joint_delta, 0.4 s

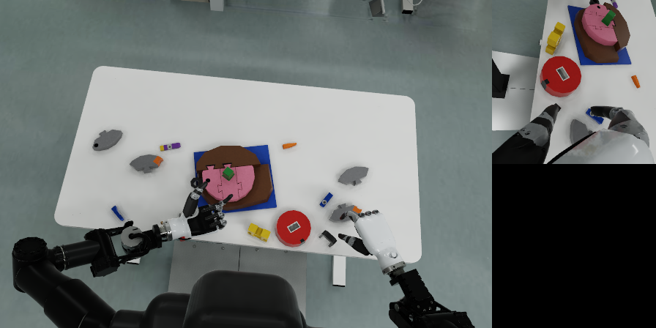R joints 50 -95 -13 121 -84 -44 13, 297 -276 172, 25 63 -73, 94 1 33, 37, tips 15 124 189, 17 178 205, -4 127 155, -24 136 149, -45 144 144. L joints -43 47 -3 -107 -62 -18 3, 356 58 185, 81 -44 39, -12 -77 -62, 75, tips -1 88 200, -2 193 212, 23 124 157, 41 135 149, 59 146 140. Camera 66 -23 1223, 34 1 -94, 9 -100 2

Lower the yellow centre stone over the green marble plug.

R595490407491519501526504t500501500i500500500 L649335534489343474483504t500501500i501499500
